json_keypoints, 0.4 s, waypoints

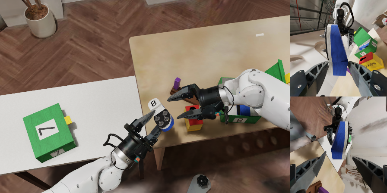R 435 -96 219, 12 82 -56, 37 48 79, 75. L 428 -34 183, 59 -78 21, -39 -50 -77, 50. Camera 41 62 1051, 48 -6 -88, -13 -99 0
{"right": {"points": [420.5, -194.3, 285.8, 416.9, -118.4, 181.5, 452.2, -72.7, 256.6]}, "left": {"points": [356.6, 58.9, 158.4, 414.1, -52.0, 156.1, 441.6, -16.7, 210.2]}}

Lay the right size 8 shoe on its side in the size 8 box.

{"right": {"points": [423.6, -162.1, 261.6, 419.1, -86.8, 156.6, 455.3, -40.2, 232.6]}, "left": {"points": [356.6, 59.0, 158.3, 422.2, -41.6, 171.9, 433.5, -27.0, 194.3]}}
